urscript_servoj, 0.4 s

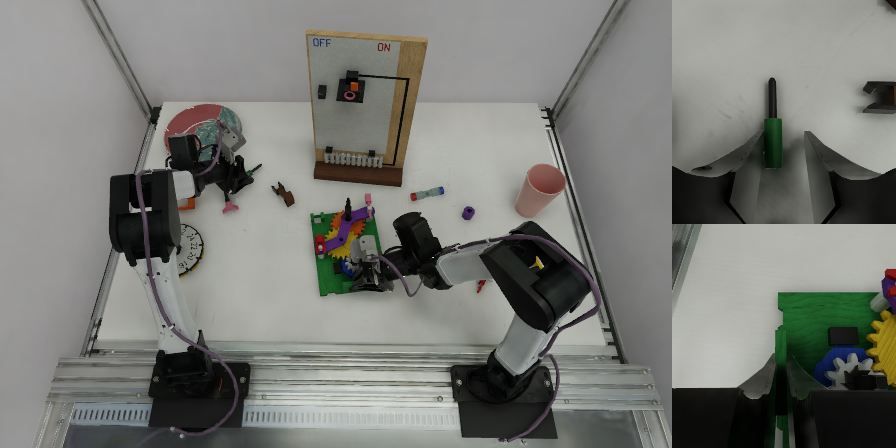R joints 36 101 34 21 -54 -40, 202 -7 36, -14 90 -42, 99 15 0, 8. L joints 8 125 73 9 46 33, 510 274 22, 60 -65 -47, -73 -68 1, 34. Camera -169 18 962, 49 2 -87, 1 -100 -1
servoj([0.6273, 1.7601, 0.6016, 0.3718, -0.9339, -0.6915]) # right
rq_move(232) # right
servoj([0.1339, 2.1800, 1.2698, 0.1654, 0.8000, 0.5700]) # left
rq_move(159) # left

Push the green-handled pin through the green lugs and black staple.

servoj([0.6274, 1.7600, 0.6010, 0.3734, -0.9334, -0.6907]) # right
rq_move(255) # right
servoj([0.1344, 2.1852, 1.2801, 0.1689, 0.7671, 0.5481]) # left
rq_move(157) # left
